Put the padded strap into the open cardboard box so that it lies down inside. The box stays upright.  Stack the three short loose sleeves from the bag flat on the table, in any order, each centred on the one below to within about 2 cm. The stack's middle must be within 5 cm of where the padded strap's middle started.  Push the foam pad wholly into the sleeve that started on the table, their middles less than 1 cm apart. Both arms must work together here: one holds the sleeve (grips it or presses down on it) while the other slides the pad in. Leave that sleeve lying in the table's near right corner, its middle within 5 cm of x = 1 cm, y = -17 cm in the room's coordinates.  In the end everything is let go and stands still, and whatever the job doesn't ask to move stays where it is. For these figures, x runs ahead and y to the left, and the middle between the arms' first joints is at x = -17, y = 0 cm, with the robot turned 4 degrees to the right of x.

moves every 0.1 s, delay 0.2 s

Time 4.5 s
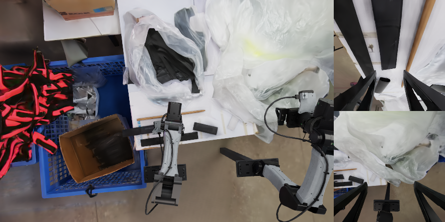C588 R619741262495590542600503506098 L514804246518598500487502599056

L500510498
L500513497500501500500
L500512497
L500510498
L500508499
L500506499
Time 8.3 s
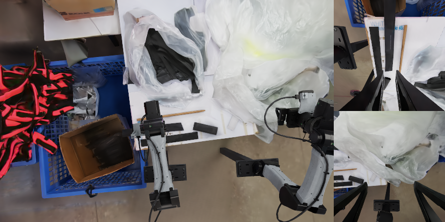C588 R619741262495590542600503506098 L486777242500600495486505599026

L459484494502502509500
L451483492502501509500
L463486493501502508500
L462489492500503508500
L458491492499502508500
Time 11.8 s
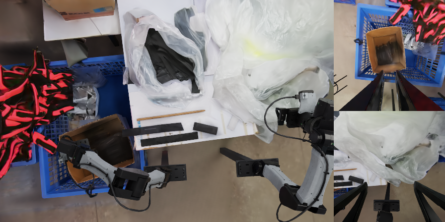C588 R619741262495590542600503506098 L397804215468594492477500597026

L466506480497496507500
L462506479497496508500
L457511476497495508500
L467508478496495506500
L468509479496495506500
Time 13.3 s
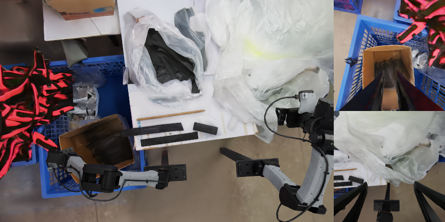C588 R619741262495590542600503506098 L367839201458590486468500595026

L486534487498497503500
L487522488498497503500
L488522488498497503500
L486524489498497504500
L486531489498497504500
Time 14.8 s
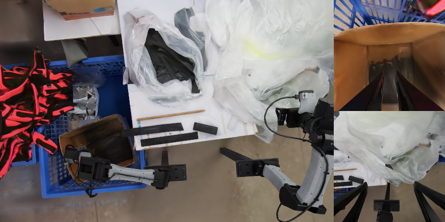C588 R619741262495590542600503506098 L373884198464592484468504595026

L523522516504497496500
L530524517504497495500
L535525517505497494500
L526519512504496495500
L526518512504496495500
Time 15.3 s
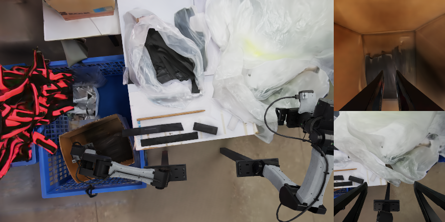C588 R619741262495590542600503506098 L384893203471595488468502595026

L527518513504496495500
L534522515504497493500
L528519512503497494500
L528520512503497494500
L528520512503496494500
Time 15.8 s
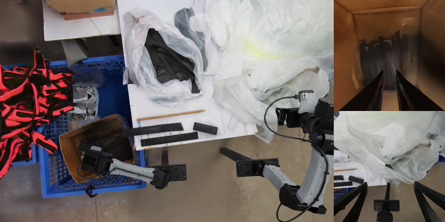C588 R619741262495590542600503506098 L396901208481598492468502595026

L534523514504496493500
L527518511503497494500
L527519511503497494500
L526521512503496494500
L527523513503496493500
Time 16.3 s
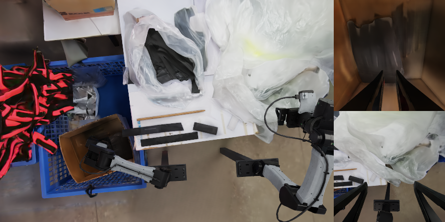C588 R619741262495590542600503506098 L407908212489599495468502595026

L527526513504496493500
L521524513504496494500
L515520512504497495500
L511518511503497495500
L507515510503497496500
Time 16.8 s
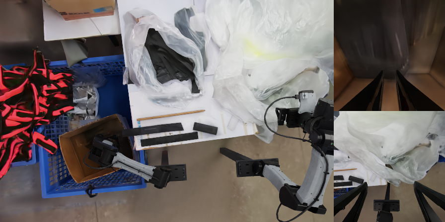C588 R619741262495590542600503506098 L419919215500600498468502595026

L504513509502497497500
L503510507502497498500
L501509506502497499500
L501508505501497499500
L501508504501497498500
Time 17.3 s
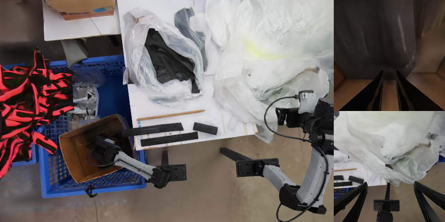C588 R619741262495590542600503506098 L422924217505600501467501595026

L501508504501497498500
L500507504
L500506504
L499504503
L498502503
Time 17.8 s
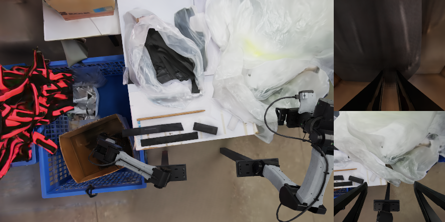C588 R619741262495590542600503506098 L424927218508600502467501594026

L497500503
L497500503
L497500503
L497500502
hold
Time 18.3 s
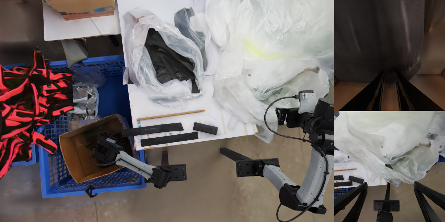C588 R619741262495590542600503506098 L424928218508600502466501594026

hold
hold
hold
hold
hold
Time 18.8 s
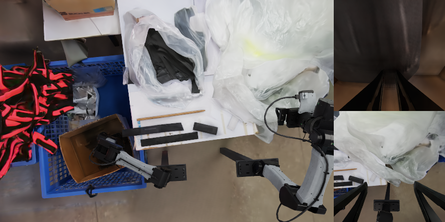C588 R619741262495590542600503506098 L424928219508600502465501594026

hold
L499495499500501500527
L499490499500501500527
L497476499499501501513
L491462500
L477442503500501506500
L463429507501501511500
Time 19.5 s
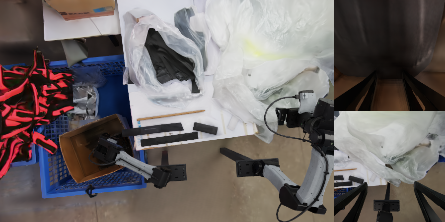C588 R619741262495590542600503506098 L431925215514599499465506593053

L463422506501501511500
L469421503499501510500
L477422500499502508500
L481423499499502507500
L484422500499503506500
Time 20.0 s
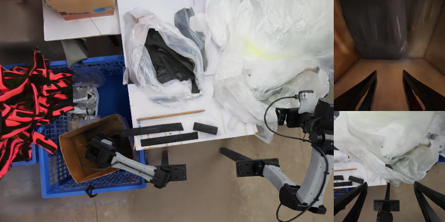C588 R619741262495590542600503506098 L425898217508600500465502594053

L486421500499504505500
L488422500500504505500
L489422501500505506500
L491423502500505505500
L493423502500505505500
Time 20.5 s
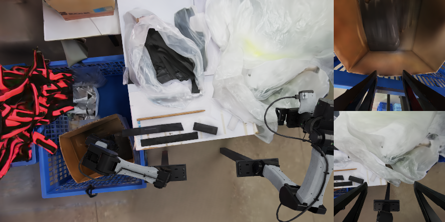C588 R619741262495590542600503506098 L423869218506600500466502594053

L495423504500505506500
L498424504500505506500
L500425504500505506500
L501426504500505505500
L502426504500505505500
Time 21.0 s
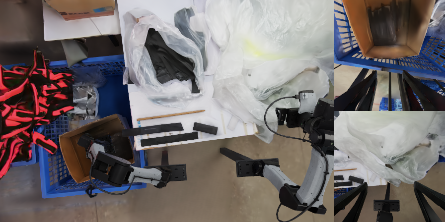C588 R619741262495590542600503506098 L424839219506600500469502595053

L499425505501505506500
L494423508502505509500
L494423509502505509500
L503430510502505508500
L511438511502505507500
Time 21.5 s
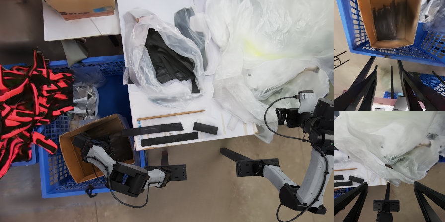C588 R619741262495590542600503506098 L429811221509600498473504596053

L521452512502504506500
L525463513502503505500
L524472512502502504500
L530479511502501503500
L535485511502500502500
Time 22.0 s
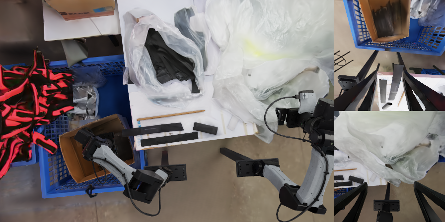C588 R619741262495590542600503506098 L439794226507600498481503598053

L542488510502500500500
L530491506
L531492506502499500500
L535492508502500499500
L543491509
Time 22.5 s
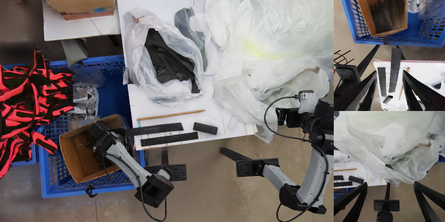C588 R619741262495590542600503506098 L451790230507600498484503599053

L530492506503499500500
L531494506503498499500
L535495507502499498500
L543495509
L531496505502498499500
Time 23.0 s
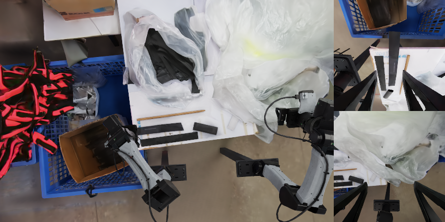C588 R619741262495590542600503506098 L466788234509600498489503599053

L531500504502497499500
L535503504502498498500
L541505507502499498500
L541508508503498498500
L540512509503497498500
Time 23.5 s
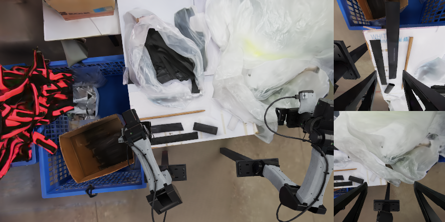C588 R619741262495590542600503506098 L481788237512599497493504600053

L540514508502496497500
L527509504502495498500
L527510504502495498500
L529513505502496498500
L532515505502497497500
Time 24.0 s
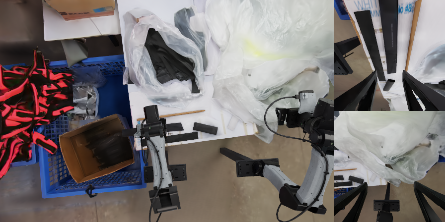C588 R619741262495590542600503506098 L496793241514599498494503600053

L525513503500497497500
L521512501499497497500
L518511501500497498500
L516510501500497498500
L513509500
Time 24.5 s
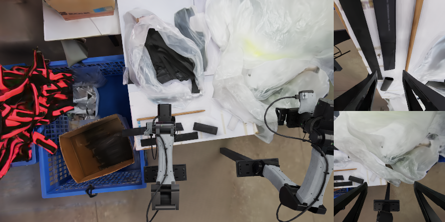C588 R619741262495590542600503506098 L506798243516599500494501600053

L511508499
L509507499
L509507499
L508507499500499499500
L509507499
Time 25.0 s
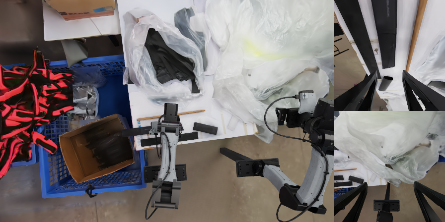C588 R619741262495590542600503506098 L511800244516599500493502600053

L507506499
L504505498
L501504497
L501504497
L501503498
